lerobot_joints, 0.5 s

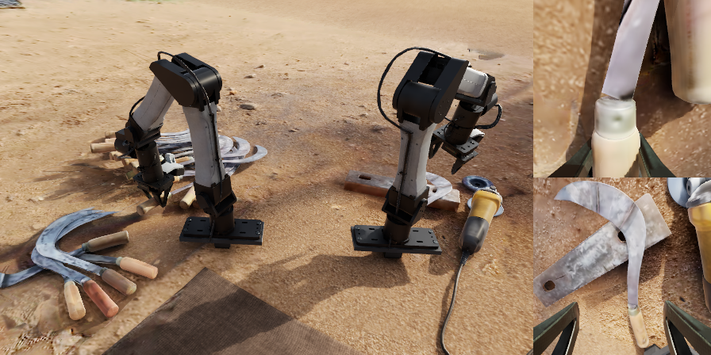R joints -45 79 60 -62 -11 7, 205 -377 170, 23 3 -97, -75 -63 -20, 73. L joints 61 94 44 -39 4 87, 128 431 44, 6 -2 -100, -44 -90 -1, 29. Camera -742 54 701, 84 6 -54, 7 -100 0
{"right_j1.pos": -44.6, "right_j2.pos": 79.5, "right_j3.pos": 59.9, "right_j4.pos": -62.2, "right_j5.pos": -10.7, "right_j6.pos": 7.0, "right_grip.pos": 75, "left_j1.pos": 61.1, "left_j2.pos": 94.3, "left_j3.pos": 44.5, "left_j4.pos": -39.3, "left_j5.pos": 3.7, "left_j6.pos": 87.1, "left_grip.pos": 30}

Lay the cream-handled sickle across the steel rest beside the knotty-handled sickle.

{"right_j1.pos": -57.1, "right_j2.pos": 83.0, "right_j3.pos": 77.0, "right_j4.pos": -77.3, "right_j5.pos": -37.5, "right_j6.pos": -12.0, "right_grip.pos": 100, "left_j1.pos": 54.8, "left_j2.pos": 75.4, "left_j3.pos": 33.1, "left_j4.pos": -48.3, "left_j5.pos": 3.0, "left_j6.pos": 100.1, "left_grip.pos": 0}
